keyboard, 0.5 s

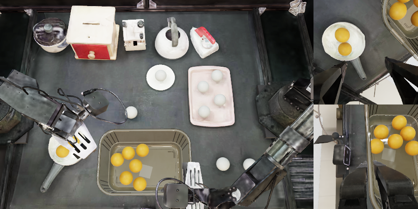R 29 743 34, -71 70 4, -2 -8 100, 7. L -202 702 160, -5 100 0, 73 4 -68, 56. Camera 867, 1 93 35, 100 -1 0

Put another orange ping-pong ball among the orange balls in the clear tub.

R> x7 L> a51 f69 w8 k5 e6 j2
